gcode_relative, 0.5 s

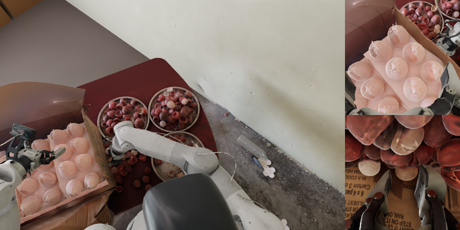R 364 284 45, -11 43 -90, -94 -34 -5, 35. L 360 439 342, 75 -30 -58, -39 -92 -2, 126. Camera 43 17 1169, 42 -3 -91, -9 -100 -1

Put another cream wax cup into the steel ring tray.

T1 G91 G1 X1.5 Y-2.1 Z5.2 A0.0 B0.1 C0.1 S0.0
